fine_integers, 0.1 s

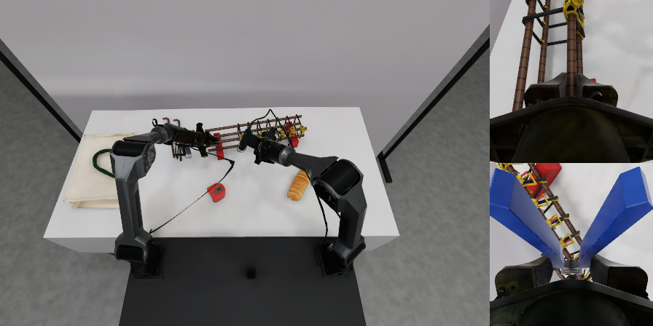R 413 -84 178, 65 -3 -76, -68 41 -60, 43. L 467 116 110, 32 -66 -68, -95 -19 -26, 12. Camera -161 3 1003, 51 -1 -86, -1 -100 1
41315,-8441,17813,-13461,21178,-5329,4290,46741,11570,10956,19393,-17799,10703,1196

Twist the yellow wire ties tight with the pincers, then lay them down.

40678,-8259,17169,-11034,22689,-3777,0,46723,11567,10957,19395,-17802,10700,0
